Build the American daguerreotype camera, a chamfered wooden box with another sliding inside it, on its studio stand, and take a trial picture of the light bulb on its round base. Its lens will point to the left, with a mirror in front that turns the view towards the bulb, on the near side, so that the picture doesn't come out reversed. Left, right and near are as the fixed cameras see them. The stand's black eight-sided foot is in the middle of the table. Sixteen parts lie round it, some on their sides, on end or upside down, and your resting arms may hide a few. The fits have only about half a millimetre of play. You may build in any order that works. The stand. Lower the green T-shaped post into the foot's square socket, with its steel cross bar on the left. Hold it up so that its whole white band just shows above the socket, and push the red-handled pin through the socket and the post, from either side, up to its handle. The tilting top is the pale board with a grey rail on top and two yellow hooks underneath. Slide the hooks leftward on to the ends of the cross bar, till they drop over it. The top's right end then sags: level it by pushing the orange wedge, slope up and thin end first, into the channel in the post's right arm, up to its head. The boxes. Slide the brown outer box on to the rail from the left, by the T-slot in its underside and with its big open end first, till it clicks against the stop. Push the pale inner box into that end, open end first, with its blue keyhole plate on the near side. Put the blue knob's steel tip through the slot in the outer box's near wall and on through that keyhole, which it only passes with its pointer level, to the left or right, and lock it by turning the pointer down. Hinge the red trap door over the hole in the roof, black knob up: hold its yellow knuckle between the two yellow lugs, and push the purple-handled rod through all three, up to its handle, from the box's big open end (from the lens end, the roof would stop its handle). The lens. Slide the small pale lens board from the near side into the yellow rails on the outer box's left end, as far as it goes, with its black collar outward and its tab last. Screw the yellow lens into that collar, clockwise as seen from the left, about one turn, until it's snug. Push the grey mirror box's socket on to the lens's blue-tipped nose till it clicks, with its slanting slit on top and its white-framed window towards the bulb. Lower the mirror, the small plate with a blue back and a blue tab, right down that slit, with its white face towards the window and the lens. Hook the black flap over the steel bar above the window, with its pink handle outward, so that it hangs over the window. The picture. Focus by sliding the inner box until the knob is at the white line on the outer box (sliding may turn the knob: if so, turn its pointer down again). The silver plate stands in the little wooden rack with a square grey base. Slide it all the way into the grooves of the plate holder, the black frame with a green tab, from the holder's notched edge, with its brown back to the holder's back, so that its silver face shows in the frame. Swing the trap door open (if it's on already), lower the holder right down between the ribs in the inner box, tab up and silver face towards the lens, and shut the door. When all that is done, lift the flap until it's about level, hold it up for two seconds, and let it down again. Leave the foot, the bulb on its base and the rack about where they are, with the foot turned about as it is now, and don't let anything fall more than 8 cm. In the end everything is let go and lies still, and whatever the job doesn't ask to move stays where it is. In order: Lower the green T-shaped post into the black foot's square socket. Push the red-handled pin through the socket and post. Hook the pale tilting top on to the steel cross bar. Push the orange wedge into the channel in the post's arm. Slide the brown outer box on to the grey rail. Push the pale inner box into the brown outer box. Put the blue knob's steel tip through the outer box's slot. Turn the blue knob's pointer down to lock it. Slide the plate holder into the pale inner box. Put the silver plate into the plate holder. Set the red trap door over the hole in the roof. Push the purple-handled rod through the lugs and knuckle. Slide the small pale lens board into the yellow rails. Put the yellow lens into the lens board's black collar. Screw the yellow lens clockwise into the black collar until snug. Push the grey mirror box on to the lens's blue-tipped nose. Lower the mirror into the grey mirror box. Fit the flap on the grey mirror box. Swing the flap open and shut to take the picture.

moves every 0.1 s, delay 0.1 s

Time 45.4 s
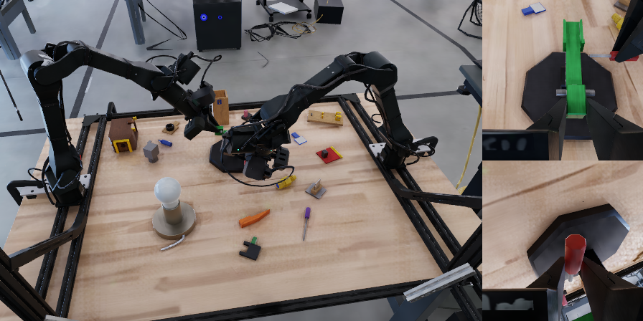C544 R500669428472581552406466503013 L480656446570572498498500400016

R490499498
R490499499
R489500499499500502490
R491500499
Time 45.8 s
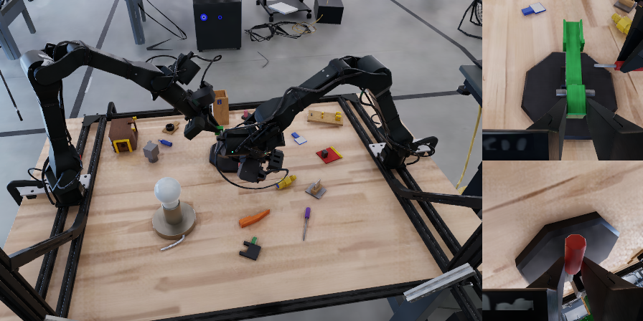C544 R496669428471581552407464503013 L480656446570572498498500400016

R491500499
R492499499
R493500498
R494500499500499501490
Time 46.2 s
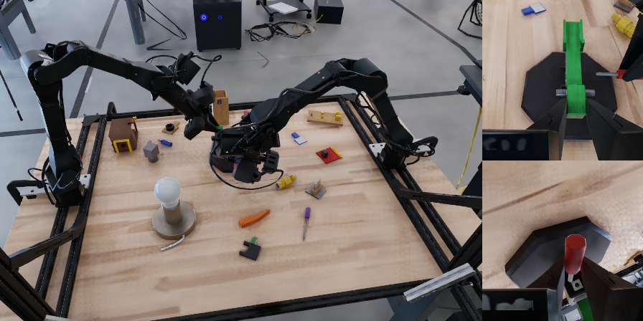C544 R493669427470581551407463503013 L480656446570572498498500400016

R495499500
R497498501
R498498504
R499499504
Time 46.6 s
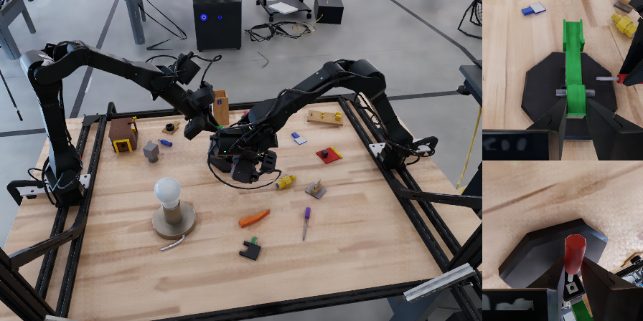C544 R492670428469580551407463503013 L480656446570572498498500400016

R499500505
R499499504
R499498505
R499498506
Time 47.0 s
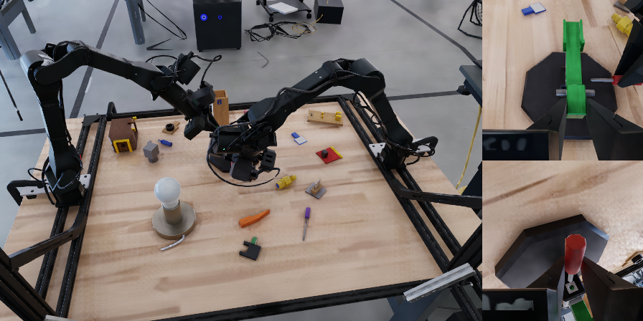C544 R492670429469580551407463503013 L480656446570572498498500400016

R499499503
R499498503
R499498503
R500499504
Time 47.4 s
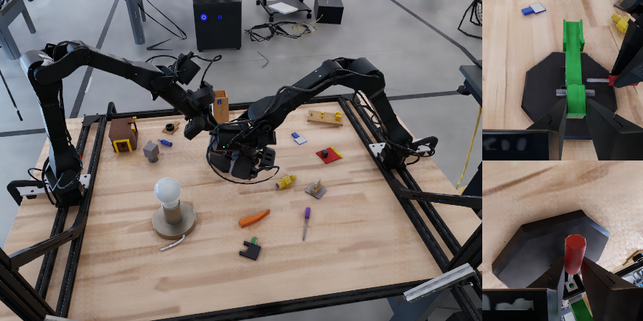C544 R491670431469581551407463503013 L480656446570572498498500400016

R500498503
hold
R499498499
hold
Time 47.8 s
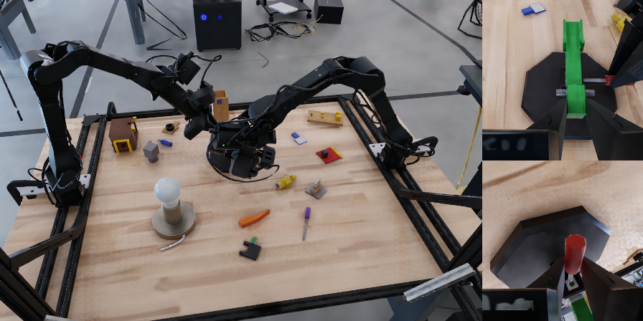C544 R491670432469580551407463503013 L480656446570572498498500400016

hold
hold
R499498499
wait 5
R500499501
R500499502
R500499502
R501500504
R500500504
R501501503
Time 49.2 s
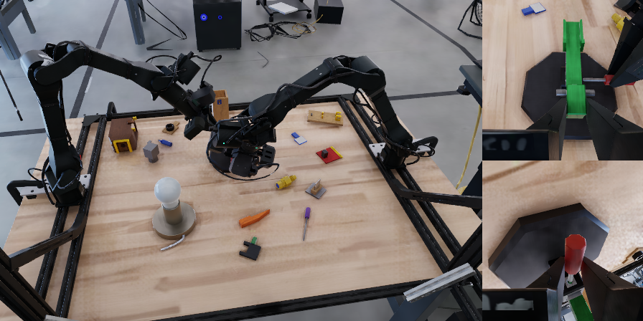C544 R491669433469580551407463503013 L480656446570572498498500400016

R500500503
R500500504
R500500503
R501501502
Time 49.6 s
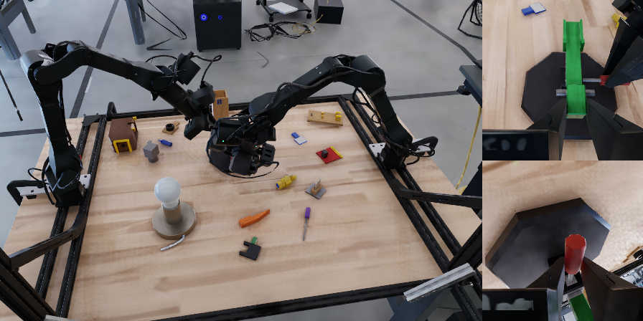C544 R491669434469580551407463503013 L480656446570572498498500400016

R501500502
hold
hold
hold
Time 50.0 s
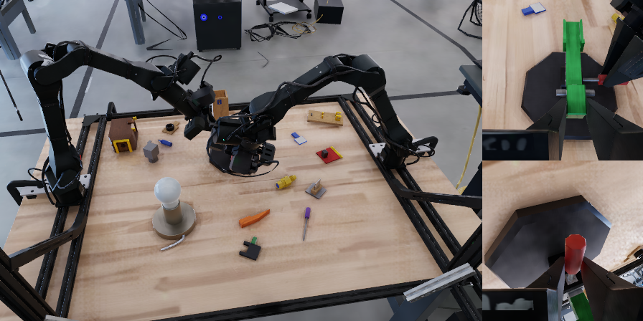C544 R491669435469580551407463503013 L480656446570572498498500400016

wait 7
R500501502
R500501504500500501490
R500500505
R501500504
R500500504
R500500505
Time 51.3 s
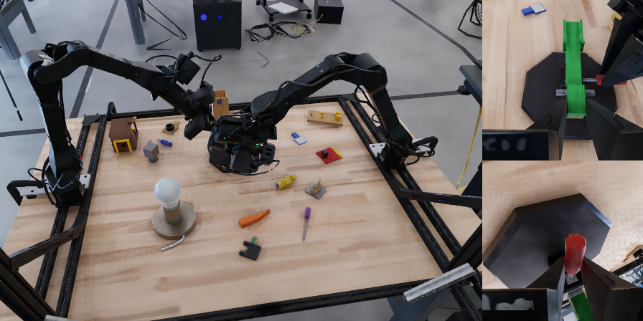C544 R491669435468581550408462502013 L480655446570572498498500400016

R500500507
R500500507
R500500506
R500500504
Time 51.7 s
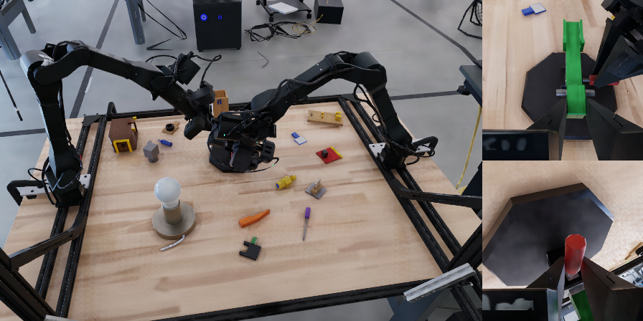C544 R491669438468580550408462503013 L480655446570572498498500400016

R500500503
R500500503
R500501502
hold
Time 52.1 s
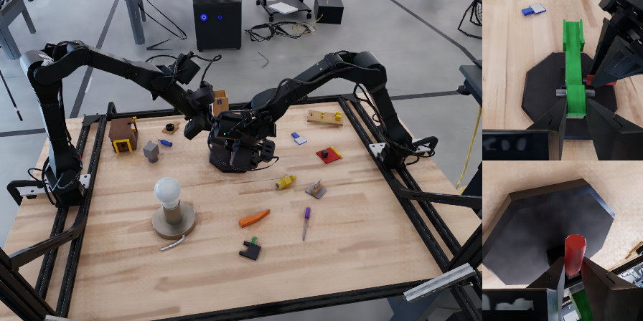C544 R492669439468580550408462503013 L480655446570572498498500400016

hold
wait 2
R500499500501499500506 L500500500500500500520
L499501500500500500520
L500500500500500500517
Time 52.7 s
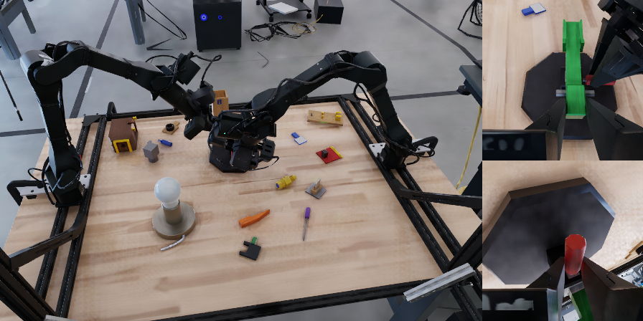C544 R492669439468580551408462502013 L480655446570572498498500400025

hold
hold
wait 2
R500501500 L498499500
R501501501 L497498500
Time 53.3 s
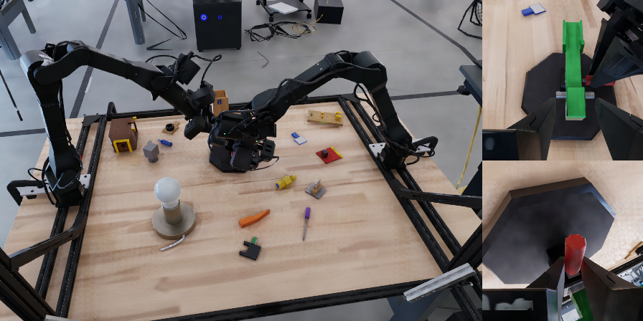C544 R492669439468580551408462501014 L480655446570572498498500400034

R500500502 L496496500
R500500502 L495495500
R500499503 L494495500
R500500503 L495495500
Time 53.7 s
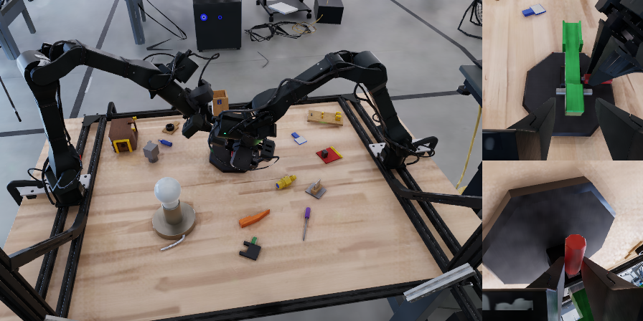C544 R492669439468580551408462501014 L478654446570571498498500400034

R500501503 L496495500
L496496501
R501500502 L496496500
R500500503 L496496500
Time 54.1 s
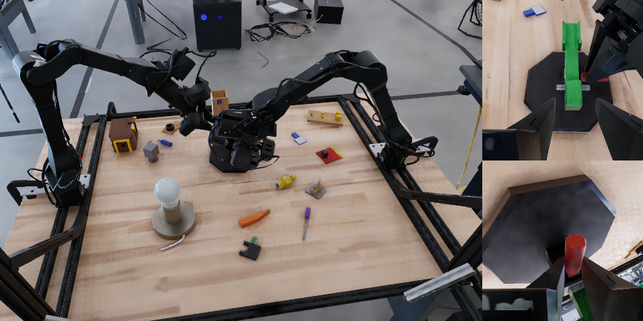C544 R492669440467580550408462501014 L477652446570571498498500400034

R500500502 L497498499
R500500502 L497497500
R500501502 L496498500
R500501502 L496496501
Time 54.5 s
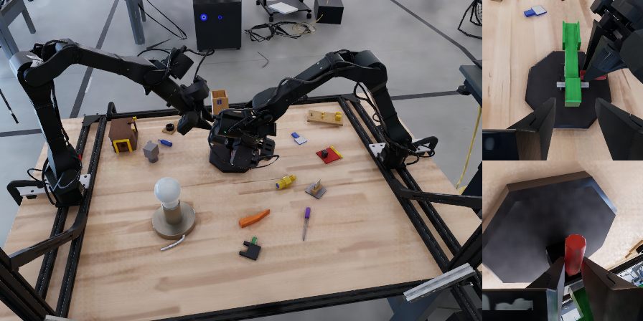C544 R492669440468580551408462502014 L476651446570572498498500400034

R501501502 L497496500
R500500502 L497496500
L497496500
L497497500
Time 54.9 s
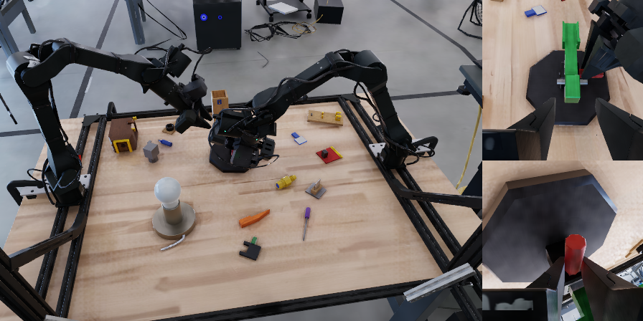C544 R492669441467580551408462501014 L474650446570572498498500400034

L499498500
R500501502
hold
hold
R500500501500501500514
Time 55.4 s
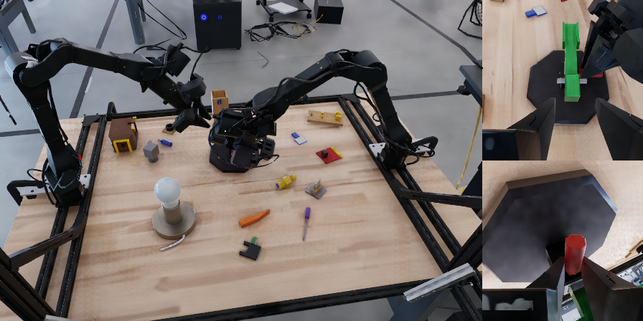C544 R492669441467580550408462501014 L474649446570571498498500400034

R500500501500501500512
R500499501500501500508
R500499499
hold
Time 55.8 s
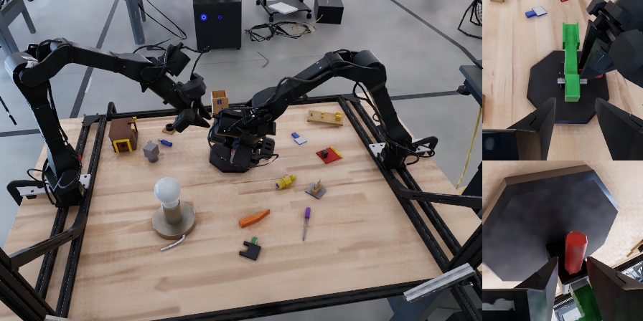C544 R492669442468580551407462502025 L474649446570571498498500400034

hold
R500498497
R501497496
R503493494499499500500
R504489492
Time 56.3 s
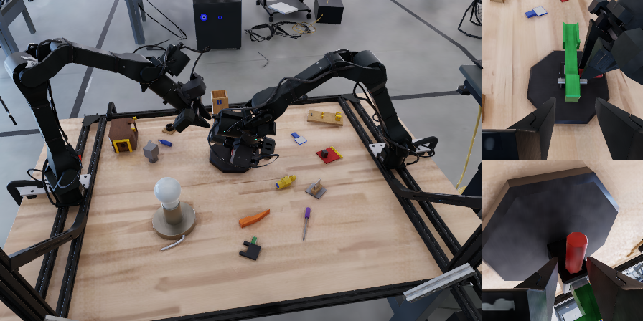C544 R492669441469580551407462502025 L474649446570571498498500400034

R504487491
R503491493
R503491493
R504489494
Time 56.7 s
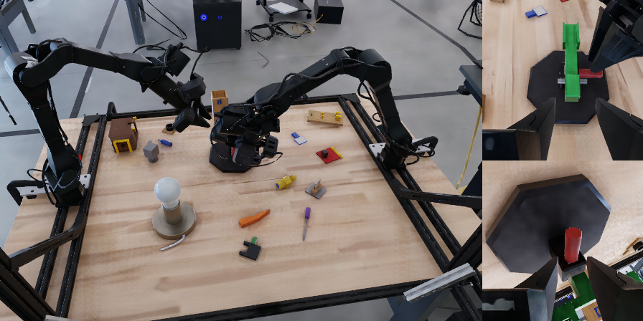C544 R494665438468581550407463502025 L474649446570571498498500400034

R502492496
R501497498
hold
hold
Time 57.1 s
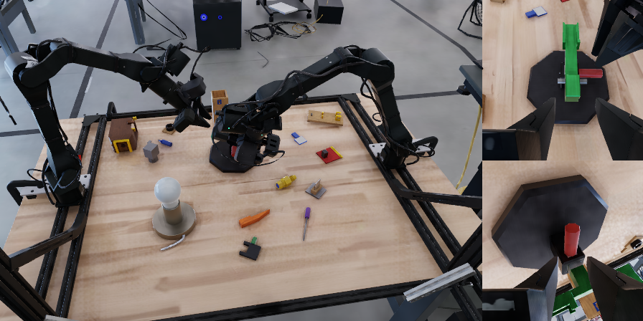C544 R494662437468580550407462502025 L474649446570571498498500400034

hold
R502498500498502500500
R508491501495508500500
R517484502492514500500
R523478503490519501500
R527476503489521500500
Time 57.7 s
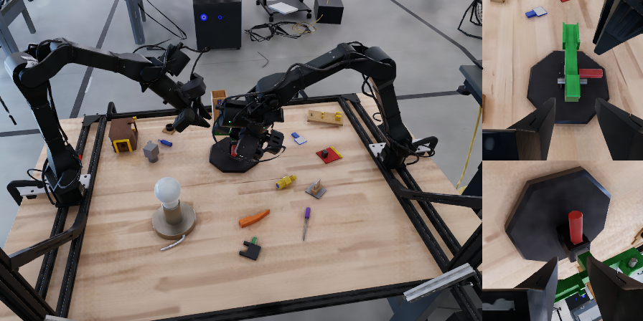C544 R500657437477585548409463521025 L474649446570571498498500400034

R524478502491519500500
R517486501494513499500
R508494501498505499500
hold
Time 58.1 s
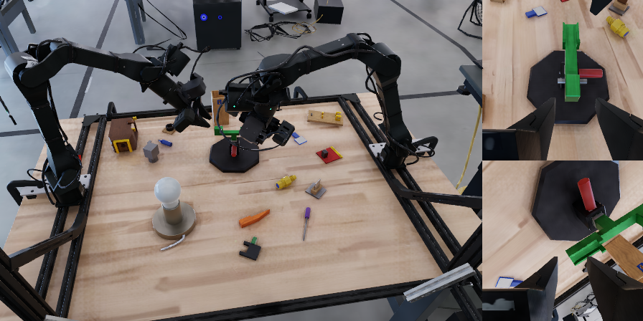C544 R507651438486588544416466541025 L474649446570571498498500400034

hold
hold
hold
R501501503499501500500
R504504513498505500500
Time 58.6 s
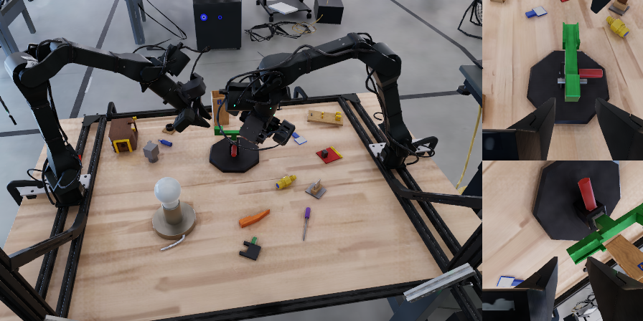C544 R507650438486589544416466541025 L474649446570571498498500400034

R509507527496510500500
R516510540494515500500
R523511549492519500500
R530513555491523500500
